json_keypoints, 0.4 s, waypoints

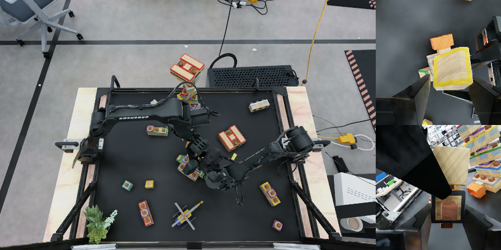R -6 4 143, 79 60 -10, 47 -71 -52, 31. L 10 7 173, -9 -24 -97, -71 -66 23, 41. Camera -295 17 1010, 41 0 -91, 0 -100 0
{"right": {"points": [-100.8, -68.7, 155.3, -17.9, 21.8, 156.2, 6.4, -14.7, 129.7]}, "left": {"points": [20.4, 35.5, 289.2, -12.4, -13.7, 180.3, 31.4, 26.7, 166.1]}}

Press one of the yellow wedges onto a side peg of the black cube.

{"right": {"points": [-101.0, -68.6, 155.4, -10.6, 10.6, 148.3, -1.1, -3.6, 137.9]}, "left": {"points": [21.9, 32.3, 295.2, -10.9, -16.9, 186.3, 33.4, 24.1, 172.1]}}
